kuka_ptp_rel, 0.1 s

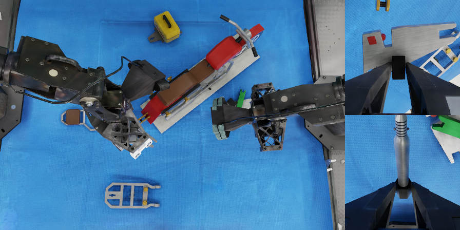R joints 8 0 44 2 62 2, -32 -249 52, 2 -27 -96, 100 9 0, 15. L joints -6 5 20 -16 59 -46, -85 91 121, -24 -9 -97, -64 -73 23, 14. Camera -141 5 675, 19 -3 -98, 1 -100 4

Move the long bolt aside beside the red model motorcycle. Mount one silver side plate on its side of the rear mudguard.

R: PTP_REL {A1 0.04, A2 1.32, A3 -1.20, A4 3.79, A5 0.01, A6 5.08}
R: GRIP(0.0)
L: PTP_REL {A1 3.00, A2 -1.57, A3 0.93, A4 -3.54, A5 0.15, A6 -2.18}
L: GRIP(0.0)
